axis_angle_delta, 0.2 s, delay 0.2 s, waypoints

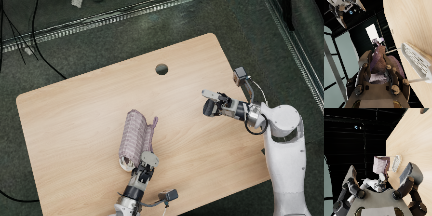R 500 -191 193, 65 75 -11, 0 -14 -99, 125. L 407 12 119, 75 -66 -6, 20 31 -93, 25. Camera 187 53 1156, 32 -12 -94, -35 -94 0

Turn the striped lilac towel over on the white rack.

right position: 0.0 0.0 0.0; rotation: -0.85 -0.52 0.03 0.2; gripper: 12.6
left position: -0.2 -0.4 -0.2; rotation: -0.90 0.43 -0.04 0.9; gripper: 5.3
